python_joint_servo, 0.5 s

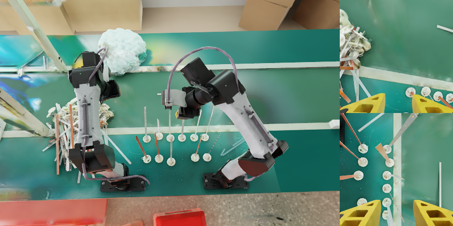R joints 40 84 112 -91 -14 -50, 191 -17 339, 18 48 -86, 98 1 21, 32. L joints 8 85 98 -83 8 -7, 308 251 269, 37 -9 -93, 19 -97 17, 26. Camera -183 17 980, 49 0 -87, -2 -100 -1
right.servo_j([0.701, 1.460, 1.960, -1.594, -0.248, -0.868])
right.gripper.move(0.032)
left.servo_j([0.132, 1.486, 1.717, -1.440, 0.141, -0.116])
left.gripper.move(0.026)

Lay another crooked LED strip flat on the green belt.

right.servo_j([0.860, 1.527, 1.983, -1.538, -0.222, -0.942])
right.gripper.move(0.031)
left.servo_j([0.203, 1.350, 1.692, -1.453, 0.131, 0.140])
